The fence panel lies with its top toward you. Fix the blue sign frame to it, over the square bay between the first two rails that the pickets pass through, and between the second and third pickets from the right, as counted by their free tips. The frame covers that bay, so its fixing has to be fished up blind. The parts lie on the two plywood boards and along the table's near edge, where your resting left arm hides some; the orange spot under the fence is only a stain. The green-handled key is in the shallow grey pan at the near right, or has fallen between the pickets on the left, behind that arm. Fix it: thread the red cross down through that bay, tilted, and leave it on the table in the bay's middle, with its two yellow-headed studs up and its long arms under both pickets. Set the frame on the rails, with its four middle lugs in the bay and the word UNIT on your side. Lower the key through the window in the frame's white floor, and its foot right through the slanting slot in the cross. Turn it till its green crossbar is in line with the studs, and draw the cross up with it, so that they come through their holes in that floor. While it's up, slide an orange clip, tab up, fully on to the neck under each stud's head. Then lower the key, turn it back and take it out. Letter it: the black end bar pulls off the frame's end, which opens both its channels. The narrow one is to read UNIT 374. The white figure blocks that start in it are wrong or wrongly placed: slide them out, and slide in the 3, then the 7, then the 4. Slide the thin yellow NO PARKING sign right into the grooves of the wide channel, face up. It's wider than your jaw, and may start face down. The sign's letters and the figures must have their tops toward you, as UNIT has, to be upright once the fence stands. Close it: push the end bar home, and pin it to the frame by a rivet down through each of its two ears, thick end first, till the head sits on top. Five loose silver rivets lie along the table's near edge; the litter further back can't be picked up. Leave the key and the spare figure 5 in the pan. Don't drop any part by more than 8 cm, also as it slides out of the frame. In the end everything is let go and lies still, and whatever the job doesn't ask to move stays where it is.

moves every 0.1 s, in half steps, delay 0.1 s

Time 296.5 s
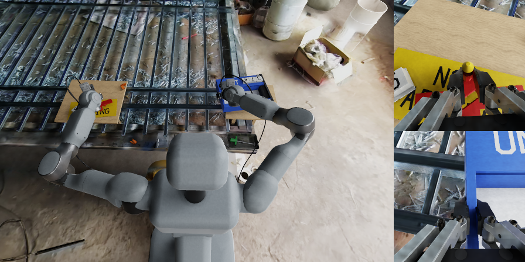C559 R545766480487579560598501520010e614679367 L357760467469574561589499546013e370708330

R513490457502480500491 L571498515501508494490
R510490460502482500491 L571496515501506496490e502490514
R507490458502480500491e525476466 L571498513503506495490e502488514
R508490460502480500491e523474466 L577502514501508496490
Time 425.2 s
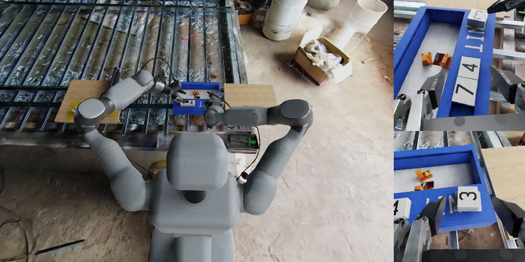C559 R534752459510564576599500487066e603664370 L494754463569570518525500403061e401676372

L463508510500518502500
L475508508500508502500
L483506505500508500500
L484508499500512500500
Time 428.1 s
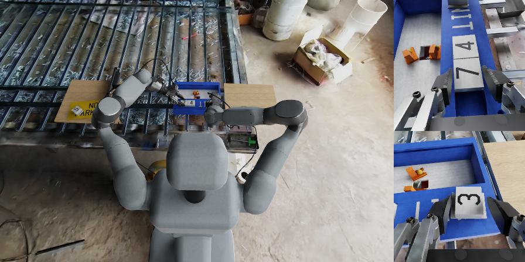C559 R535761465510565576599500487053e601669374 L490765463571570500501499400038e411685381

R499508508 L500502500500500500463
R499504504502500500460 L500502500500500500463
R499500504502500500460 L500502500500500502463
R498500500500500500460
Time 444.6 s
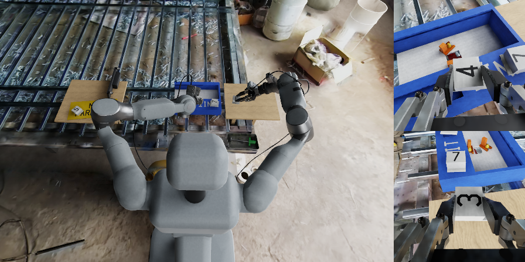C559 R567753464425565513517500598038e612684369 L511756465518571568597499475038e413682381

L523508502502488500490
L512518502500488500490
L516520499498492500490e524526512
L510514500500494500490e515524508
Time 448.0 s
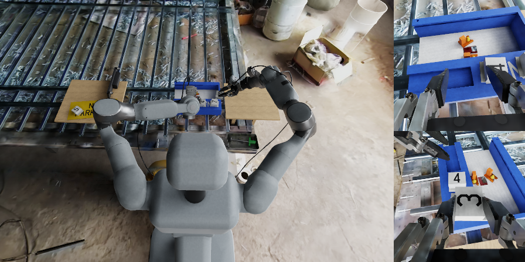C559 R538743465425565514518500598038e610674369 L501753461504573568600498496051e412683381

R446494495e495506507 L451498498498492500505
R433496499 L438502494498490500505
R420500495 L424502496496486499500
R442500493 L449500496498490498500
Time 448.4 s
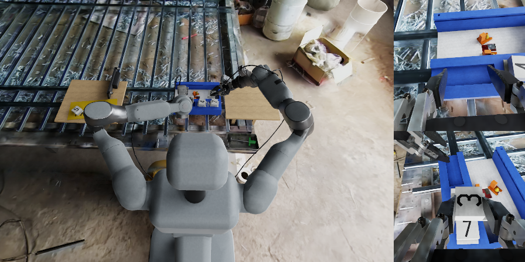C559 R526742465425565514518500598038e608674370 L489753460500574567600498503056e405683377

R446502495 L449498498498492500500
R437502500 L436500494498490500500
R418502493 L422500497498486498500
R444502495 L451500496498492498500
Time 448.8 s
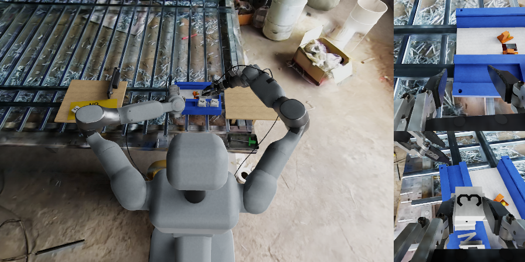C559 R514742465425565514518500598038e604673373 L477754460495575566599497510056e398684372

R446506495e486514512 L449500496498492500500
R437508498e481518517 L436502494498490500500
R417508491 L422502495498486500500
R442506493 L449500496498492500500
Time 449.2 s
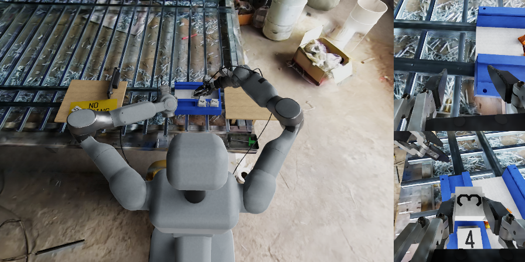C559 R503743465425565514518500598038e600675376 L464754459491576564598497518056e392684367

R447510497 L451500496498492498500
R439514500 L438502494498488498500
R422514495 L424502494498486500500
R449508496 L451500496498492500500
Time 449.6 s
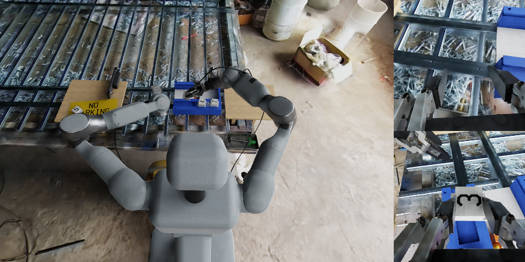C559 R490745464425565513518500598038e594676380 L452755458486577562597497525056e387684362

R453514500 L449500496498492500506
R444522503e470528517 L437500496498490500506
R426528496e461534521 L422502495498486498500
R449518496 L447500497498490498500
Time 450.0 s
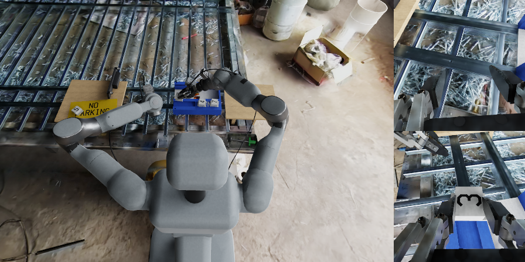C559 R479749464425565513517500598038e588679383 L441755457482578560595498531061e383685356

R455522499 L447500499498490500500
R448532505 L437500496500488500500
R432540495 L420502495500486500500
R455526497 L445500499500492500500
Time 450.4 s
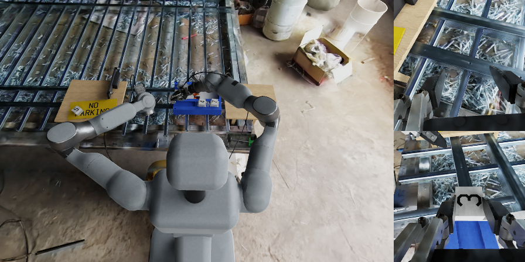C559 R469754464425565513517500598038e581684386 L429756456478579558592497538061e379686351

R474520500 L447500499498492500500
R477522506e487530506 L435500497498488500500
R469530499e481536507 L420500497500484500500
R477520496 L445500497500490500500
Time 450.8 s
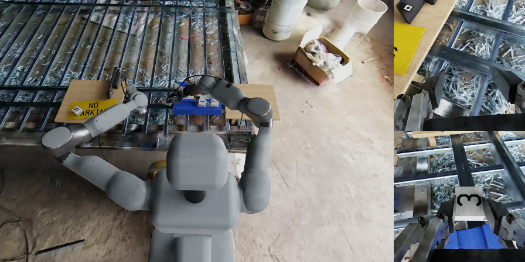C559 R462760464425565513517500599038e577688388 L415757455473579555589498546061e376687345

R494516499 L445500497500492500500
R504516501 L435500499500488500500
R506520501 L418500497500484500500
R506516501 L445500497500490500500
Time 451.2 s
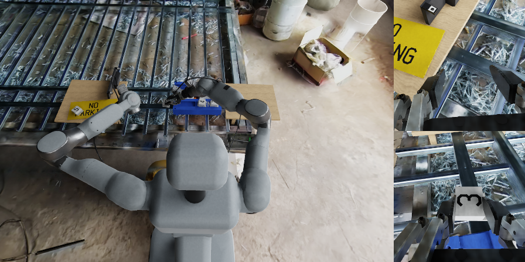C559 R461763463425564513517500599038e576691388 L403757455469579553585498553061e373687341

R505508503 L445500497500490500505
R502502502e504514499 L435500497498490500505
Re504514499 L418500495498486502500
L443498497500490502500
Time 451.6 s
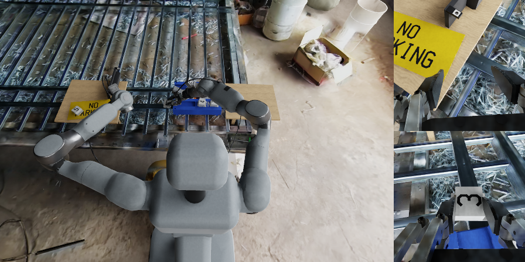C559 R462764464425565513517500598038e576693388 L393758454466579550582499557066e372688338

R497500496 L447500497500490500500
L435500497500488500500
L420502495500486500500
L445502497500490500500
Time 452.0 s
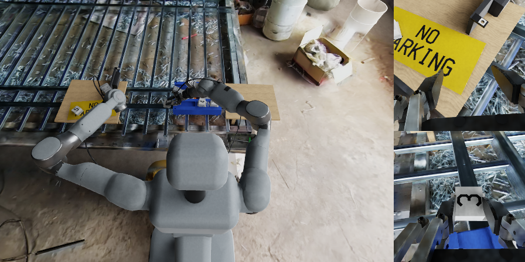C559 R462764464425565513517500598038e577693388 L381758453462579548577499563066e371688335

L444502495500490502500
L434502495500488502500
L419504491500486500500
Re502512500 L446502495500492500500
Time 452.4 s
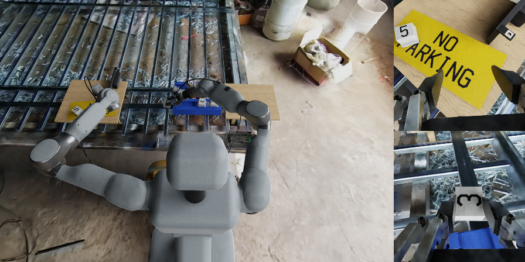C559 R462764464425565513517500598038e577694388 L369758453458579545572499569066e370689333

Re502514500 L444502495500490502500
L434504495500488502505
L422504493500486502500
L446502493500490500500
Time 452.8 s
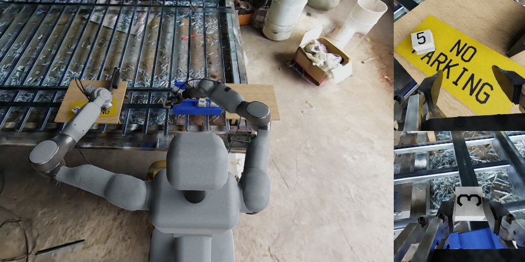C559 R462764464425565513517500598038e577695388 L357759452454578542567500574069e370689332

L448502494500492500500
L436504494500490500500
L423504490500486502500
L446502493500490502500e500514498
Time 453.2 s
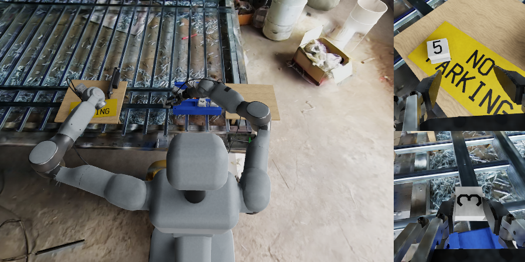C559 R462764464425565513517500598038e577695388 L346759451451578539562500578071e369690331

L459502495500492500500e500514498
L463502496502492500500
L461500496502494500500
Re502512500 L469500497500496500500
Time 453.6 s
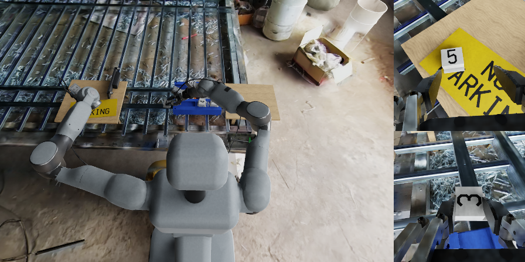C559 R462764464425565513517500598038e577695388 L337760450448577537558500581071e369691331

Re502514500 L471500495500494502500
L479500497
L484502499
L484500499500496500500
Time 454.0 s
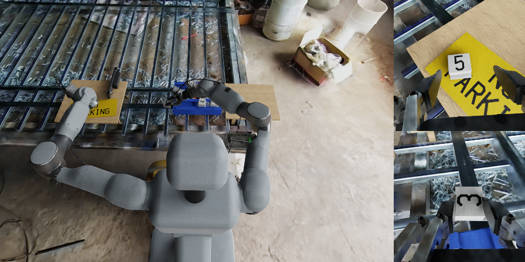C559 R462764464425565513517500598038e578697388 L333760450447577536556500583071e369692332

L481500497
L484500499
L489502498
L494502499
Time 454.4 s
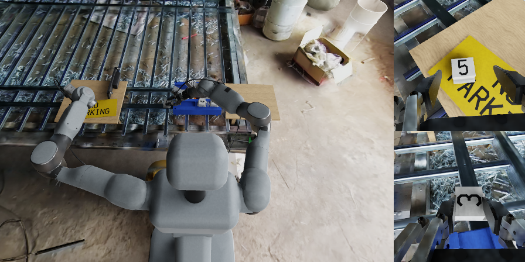C559 R462764464425565513517500598038e578697388 L330760450446577535555500584071e370692332

L496500499
hold
hold
hold
R502500500 L494508501500498502488
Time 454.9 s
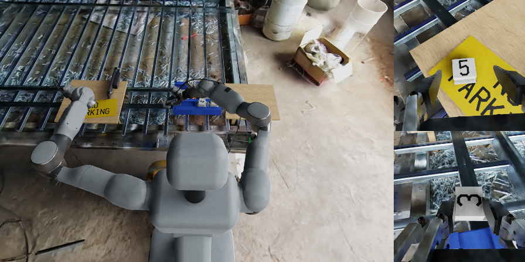C559 R462764464425565513517500598038e578697388 L330760450446577535555500584071e370692332

R506500499 L490516504503498506488
R508500499500498502490 L487532504506500509491
R508498499 L485542505506500509500
R511500502 L486542502503500506500
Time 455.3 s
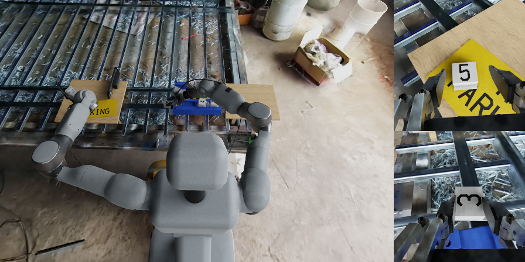C559 R463764463424564512516500599038e578697387 L327764451442573538554499584059e370693333

R511500502 L487534504
R508500501 L487526504
R508500499 L487522504
R506500499 L492512503
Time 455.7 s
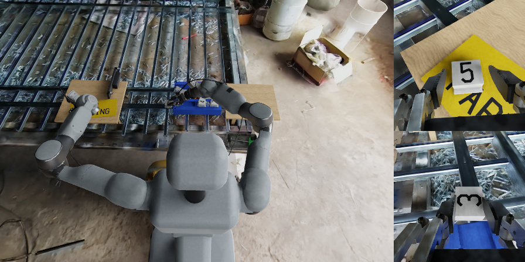C559 R464764463424564512517501599038e580697387 L325770452441571538554500584059e370694334

R505500503 L496504501500500502460
R503500506 L498500500500500502460
R501500508 L502502500500500500460
R499500506e494512501 L502504500500500500460
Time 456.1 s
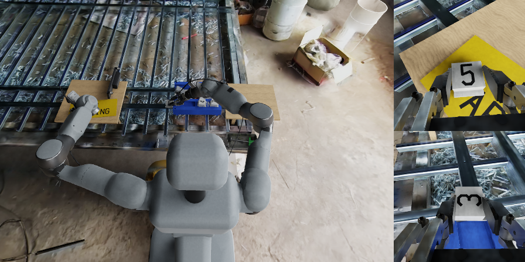C559 R465764464424564512517501599038e580697387 L324771453441571539554500584043e371694335

R499500506e494512501 L502504500500500500460
R499500506 L502504500500500500460
R503500504500498500490 L502504500
R504500501500496500490 L502504500
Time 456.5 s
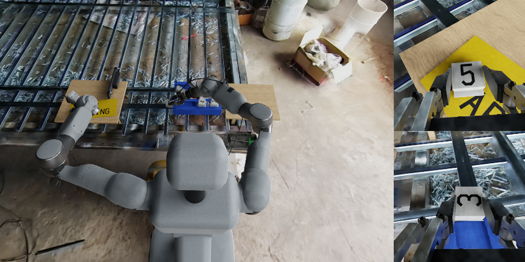C559 R466764464424564512516501599038e580698387 L324771453440570539554500584043e371694335

R506500501500496500490 L502504500
R506500501500496500490 L504504499
R504500499502488500490 L502504500
R504500497502482500490 L502504500
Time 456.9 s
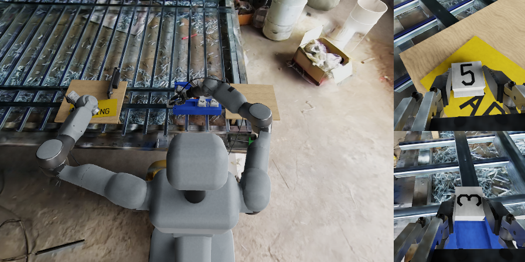C559 R467764464423564507510501600038e578698388 L324771453440570539554500584043e371694335

R506502499500482500490 L504504499
R508502499500484500490 L504504499
R507502503500492498490 L502504500
R503502504 L502504500
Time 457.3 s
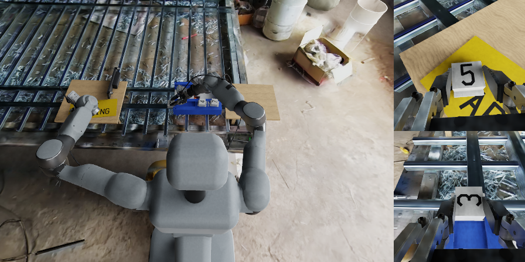C559 R468764463423564499499501600038e573699389 L324771453440570539554500584043e371694335

L504504499
L504504499
L502504500
L502504500
L504504499
L504504499
L502504500
L502504500
L504504499
L504504499
L502504500
R516500499 L502494500
R533500501 L504484499
